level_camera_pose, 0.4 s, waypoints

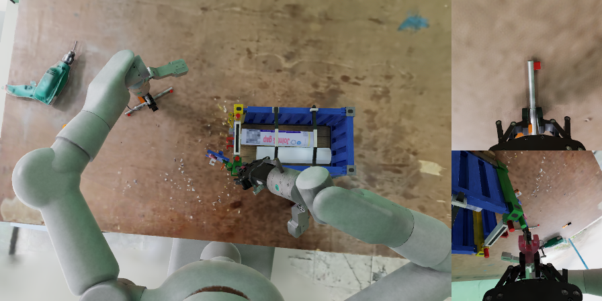R 42 838 56, -46 86 22, -75 -24 -62, 12. L -245 1138 301, -1 100 0, 50 1 -87, 12. Camera 1150, 0 99 12, 100 0 0
R510709264454586522425476438012 L439785325499600500550501413012

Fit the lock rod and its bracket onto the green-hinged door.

R510709264454586522425476438000 L439785325499600501550501413000
